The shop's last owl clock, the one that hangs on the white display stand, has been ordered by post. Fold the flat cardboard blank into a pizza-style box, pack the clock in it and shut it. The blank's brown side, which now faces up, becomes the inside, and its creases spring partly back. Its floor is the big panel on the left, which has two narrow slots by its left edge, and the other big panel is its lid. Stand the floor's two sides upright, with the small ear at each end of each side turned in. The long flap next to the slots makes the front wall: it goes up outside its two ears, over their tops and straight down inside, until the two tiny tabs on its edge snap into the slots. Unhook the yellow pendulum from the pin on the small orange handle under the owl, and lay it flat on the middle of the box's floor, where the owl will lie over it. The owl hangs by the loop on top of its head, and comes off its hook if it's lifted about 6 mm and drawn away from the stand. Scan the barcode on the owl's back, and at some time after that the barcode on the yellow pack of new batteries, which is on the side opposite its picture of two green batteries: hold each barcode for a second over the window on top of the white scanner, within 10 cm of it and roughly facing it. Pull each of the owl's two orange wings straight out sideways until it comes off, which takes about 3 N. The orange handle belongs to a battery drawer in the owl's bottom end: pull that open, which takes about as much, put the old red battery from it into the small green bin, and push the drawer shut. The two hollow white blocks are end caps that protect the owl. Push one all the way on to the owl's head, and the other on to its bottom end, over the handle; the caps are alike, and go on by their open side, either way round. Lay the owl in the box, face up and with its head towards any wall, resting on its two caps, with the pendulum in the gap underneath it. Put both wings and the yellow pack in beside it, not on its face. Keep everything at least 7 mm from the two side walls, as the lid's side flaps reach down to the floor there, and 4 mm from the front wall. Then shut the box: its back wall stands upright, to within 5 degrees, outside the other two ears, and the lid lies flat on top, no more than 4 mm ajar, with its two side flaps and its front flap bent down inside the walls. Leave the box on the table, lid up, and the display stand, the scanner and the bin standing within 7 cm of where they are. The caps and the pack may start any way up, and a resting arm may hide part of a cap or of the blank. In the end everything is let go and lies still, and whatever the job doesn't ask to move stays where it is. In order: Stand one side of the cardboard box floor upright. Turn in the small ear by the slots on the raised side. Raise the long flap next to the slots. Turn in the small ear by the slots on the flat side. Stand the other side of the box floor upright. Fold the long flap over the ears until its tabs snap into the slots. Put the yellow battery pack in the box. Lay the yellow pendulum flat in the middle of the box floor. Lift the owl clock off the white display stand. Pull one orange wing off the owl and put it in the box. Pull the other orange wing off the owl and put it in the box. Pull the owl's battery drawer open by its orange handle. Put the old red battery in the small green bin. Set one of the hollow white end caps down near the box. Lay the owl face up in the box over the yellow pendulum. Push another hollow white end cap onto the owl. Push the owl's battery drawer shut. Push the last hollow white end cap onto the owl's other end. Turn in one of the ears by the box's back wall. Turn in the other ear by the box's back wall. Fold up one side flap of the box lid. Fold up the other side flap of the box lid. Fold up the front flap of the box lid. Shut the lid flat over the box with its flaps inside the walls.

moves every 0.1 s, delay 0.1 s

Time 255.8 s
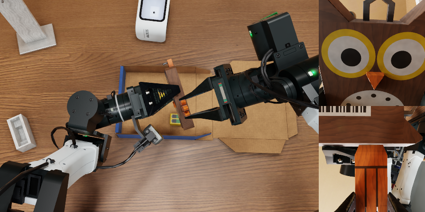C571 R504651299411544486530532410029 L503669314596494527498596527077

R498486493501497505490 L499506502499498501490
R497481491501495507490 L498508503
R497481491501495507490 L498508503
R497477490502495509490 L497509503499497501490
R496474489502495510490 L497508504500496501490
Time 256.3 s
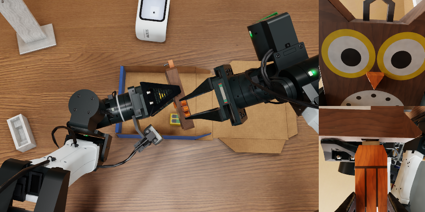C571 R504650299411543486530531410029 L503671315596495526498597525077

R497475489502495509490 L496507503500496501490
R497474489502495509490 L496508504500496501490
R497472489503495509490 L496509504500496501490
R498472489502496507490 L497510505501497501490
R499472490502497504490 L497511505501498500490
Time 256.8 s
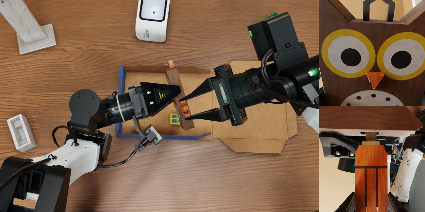C571 R504649298411543485530531410029 L503672315596495526498597526077

R500474492502499502504 L497511505502498500490
R501479496503501499500 L498510504502499499490
R502485498503501499490 L498506503
R501488500503501500490 L497505502
R501490500503500501490 L497502501
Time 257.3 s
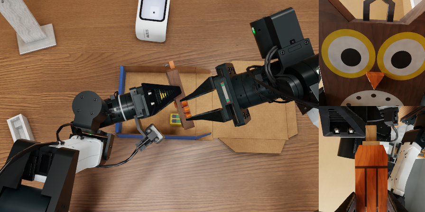C571 R504645297412544485530530409029 L504675316596494526498596528077

R500491499503500501490 L497500501
R500490499503500501504 L497501501
R500490499503500501500 L497501500
R500492499502500501490 L498501500
R500495499 L498501500
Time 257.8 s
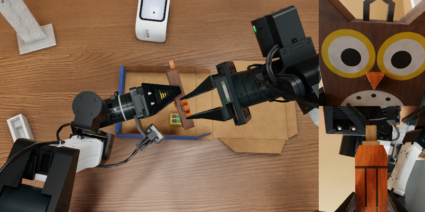C571 R504644297411544486530531410029 L503675316596494526499596528077

R501497498 L498501500
R500497498 L498501500
R500497499 L499502500
R500497499 L499501499
R501498499 L499502499
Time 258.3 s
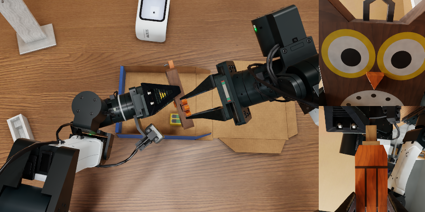C571 R504643297411544486530531410029 L503675316596494526498596529077

L500502499
R501499499501500501504 L500502499
R500500500501500501490 L500502499
R500501500500500500493
R500502501499500500493
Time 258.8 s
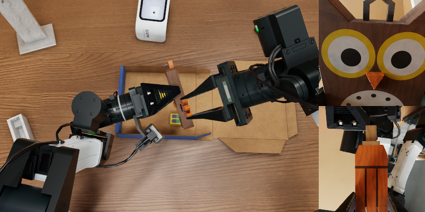C571 R504642296411544486530533410029 L503675316596494526498596528077

R500503501499500500493
R500503501
R500503500
R500503500
R500503500
R500502500
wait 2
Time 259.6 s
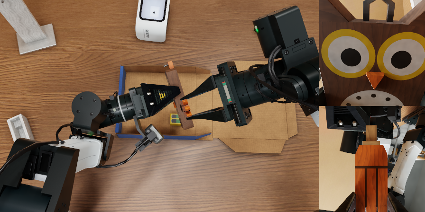C571 R504643296411544486530532410030 L503675316596494526498596528077

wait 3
R515488503504499500490 L492495506489498496490
R530475506508498500490 L483491511478495492490
R528487516526490499490 L475487516465494487490
R517508525544481499490 L472483517457493483490
R510533524549474495490 L471478516454493479490
R510544523550472491490 L471475516453493476490
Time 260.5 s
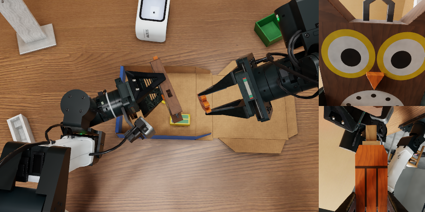C571 R512642299414549486541551424029 L494674322593494537511599487077

R512549519549468490490 L471475516453494474490
R513552518547465489490 L470476516452494473490
R510553518546462489490 L469474515453494471490
R508552518546461489490 L468470515456493469490
R503552519545460489490 L468469514457493468490
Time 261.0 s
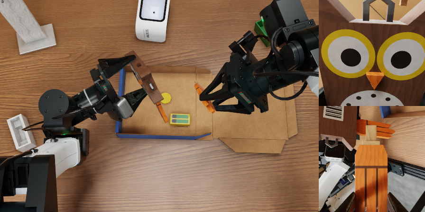C571 R515659306425565486566573482029 L482670327586493551543565437077

R497553517543458488490 L467469514458493466490
R488555517541457487490 L466468513460494465490
R483557518540457487490 L465467512461494464490
R476559516538457487490 L465467510462494462490
R471560514536457486490 L466465508464494461490
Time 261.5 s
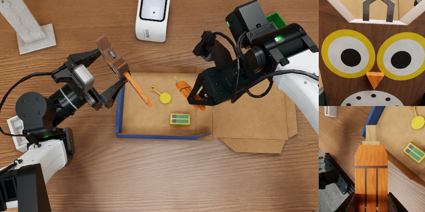C571 R507678313439578490562556555030 L468665330576491564564499424077

R467560511534456485490 L466466507466495460490
R465560509534457485490 L465466506467495459490
R466559506533458486490 L469468504472496463490
R467557503532459486490 L473468503477496467490
R479552501524469488490 L484472502486498478490
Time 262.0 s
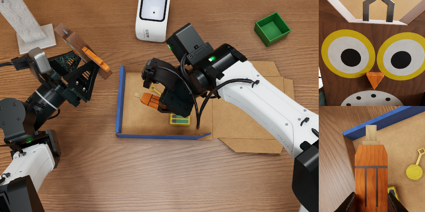C571 R489699316451587497523516596030 L455660332565488575554437444077

R489547501517478489490 L491475502495498488490
R499543502510487491490 L496477502501499495490
R502540503507493493490 L496478502504498499490
R503541500503496494490 L496478502506498501490
R504541498501497495490 L496478502507498502490
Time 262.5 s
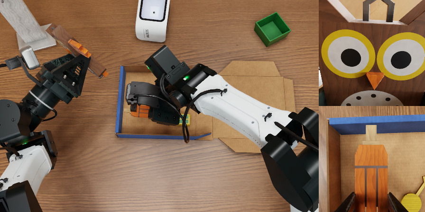C571 R485713317456590503506500600030 L454658332564488576545426451077

R503541498500498495490 L497482501506498502490
R503540497500498495490 L498489500504499501490
R503529498500498495490 L499495500
R504519497500498495490
R502511498501499496490
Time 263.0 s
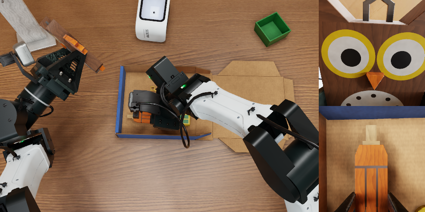C571 R486723316457590502505501600030 L453654332563485576547429447077

R502510499501499497490
R502510498501499497490
R502509498501499497490
R502508499500499497490
R501506499
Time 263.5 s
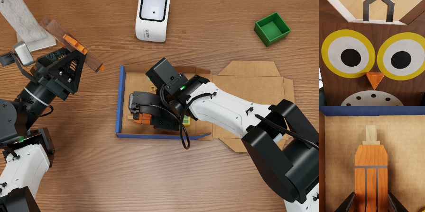C571 R486725316458591502505500600030 L453654332563485576547429447077

R501503501
hold
hold
hold
hold
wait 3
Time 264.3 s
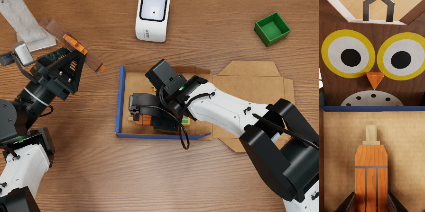C571 R486725316459591502504500600030 L453654332563485576547429447077

hold
R500500501501500500514
R500500500501500500512
R500500500500500500508
hold
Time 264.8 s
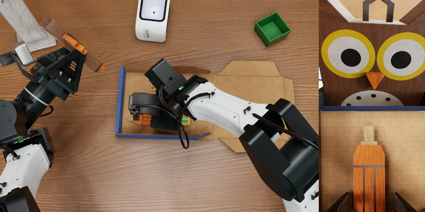C571 R486725316460591503504499600041 L453654332563485576547429447077

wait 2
R497483502501500501500
R495465505502500503500
R494453506503501504500
R493444508504501505500
R503437508500508507500
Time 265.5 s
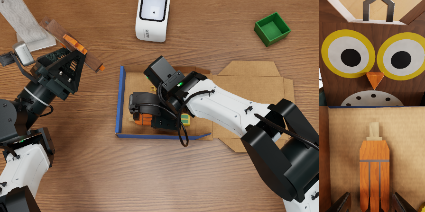C571 R488721315464593498504504600041 L453654332563485576547429447077

R510434510496514510500
R525430510487526513500
R535428511480535515500
R539423508476541518500 L518509492497505500490
R535419504475543520500 L535517483494511499490
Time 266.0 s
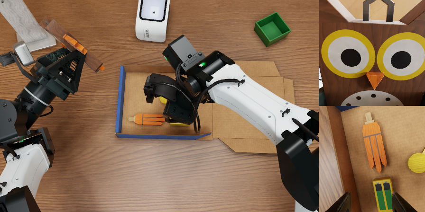C571 R501703315459591491533524591041 L453654332563485576547429447077

R531417498473543521500 L552521474493517499490
R528416494472542522500 L562521467494521500490
R520418492471542522500 L565518465495522500490
R514419491470542522500 L564517464495522500490
R504421490468541522500 L563517464495522500490
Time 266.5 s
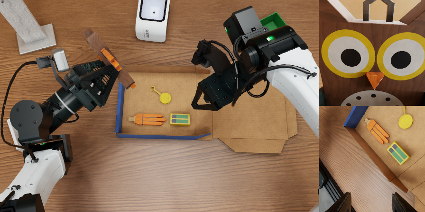C571 R515679313439578487566560545041 L476660324580489559532425443077

R499422490466541521500 L562517465495522500490
R493424490463539521508 L554517468495519500490
R491425489460539521508 L545519472494516501490
R491426486456536521508 L526518482494509501490
R492425483454533520505 L513515489495504501490
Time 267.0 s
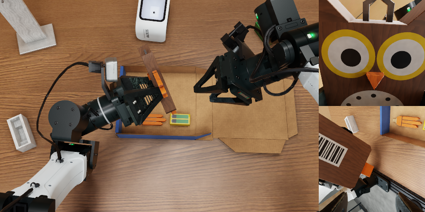C571 R513658310420560491560577478051 L496662314592490537516423439077

R488432482457527519505 L505513493496501501490
R485440481460522517500 L504512493496501501490
R479460483471514513500 L503512493496501501490
R473478482480508509500 L503512493497501501490
R482490483486504505500 L503509494
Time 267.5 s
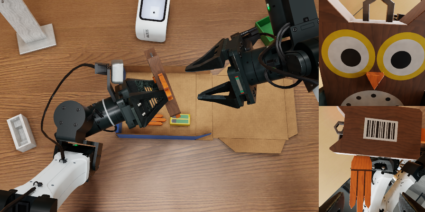C571 R505643308409542494536570438055 L497664313592491538517421441077

R494493485489503503500 L502505496
R502490490494502502500 L501502498
R502487490499501503500
R502486491
R502486491501500503500
